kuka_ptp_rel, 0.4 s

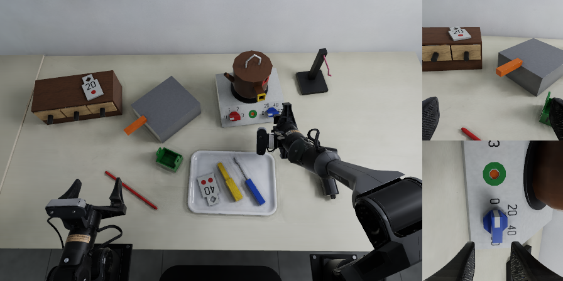R joints 32 105 -46 43 -15 -119, 415 -160 82, 74 13 -66, 65 7 75, 32. L joints 2 1 0 -8 20 6, 178 309 175, 96 5 -27, 6 -100 3, 98. Camera 0 -1 855, 41 5 -91, 5 -100 -3

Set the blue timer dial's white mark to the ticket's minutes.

R: PTP_REL {A1 0.10, A2 0.01, A3 -0.14, A4 1.03, A5 -0.06, A6 -0.82}
R: GRIP(32.5)
